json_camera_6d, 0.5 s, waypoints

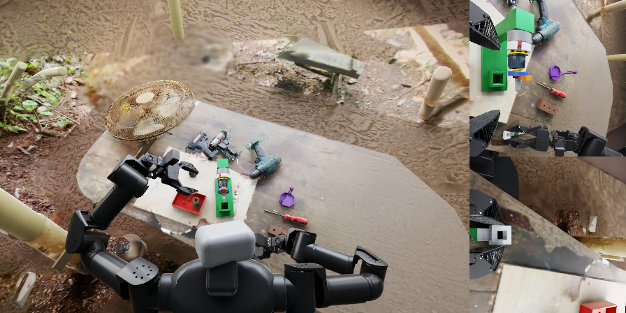R 21 454 1325, -74 34 58, 5 -84 55, 28. L -154 110 1195, 75 32 58, 7 83 -55, 84. Camera 1357, 2 -55 -83
{"right": {"position": [0.021, 0.454, 1.325], "rotation": [-0.669, -0.432, -0.605, 0.046, -0.836, 0.547], "gripper": 0.028}, "left": {"position": [-0.154, 0.110, 1.195], "rotation": [0.656, -0.453, -0.604, 0.068, 0.832, -0.551], "gripper": 0.084}}

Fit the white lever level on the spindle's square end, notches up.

{"right": {"position": [0.020, 0.434, 1.299], "rotation": [-0.673, -0.412, -0.614, 0.046, -0.852, 0.521], "gripper": 0.000}, "left": {"position": [-0.154, 0.110, 1.195], "rotation": [0.656, -0.453, -0.604, 0.068, 0.832, -0.551], "gripper": 0.085}}
